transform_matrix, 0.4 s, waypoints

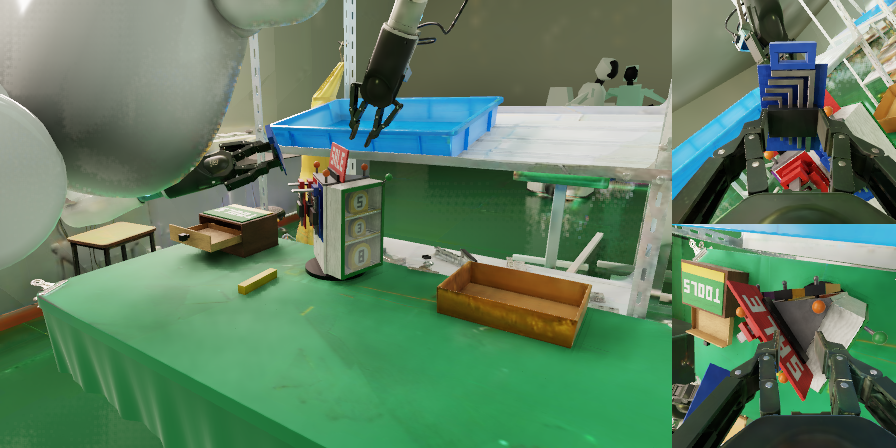R 479 -55 318, 13 42 -90, 11 -91 -40, 33. L 342 85 289, 58 -78 24, -53 -58 -62, 46. Camera -435 -534 422, 82 49 -28, 51 -86 0
right matrix: 0.985 0.110 0.130 0.479 0.047 -0.908 0.416 -0.055 0.164 -0.404 -0.900 0.318; gripper: 0.033
left matrix: -0.619 -0.529 0.580 0.342 -0.230 -0.583 -0.779 0.085 0.750 -0.616 0.240 0.289; gripper: 0.046

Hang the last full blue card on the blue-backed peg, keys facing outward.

right matrix: 0.980 0.094 0.174 0.499 0.033 -0.945 0.325 -0.068 0.195 -0.313 -0.930 0.296; gripper: 0.032
left matrix: -0.432 -0.651 0.624 0.339 -0.179 -0.617 -0.766 0.084 0.884 -0.443 0.150 0.243; gripper: 0.033
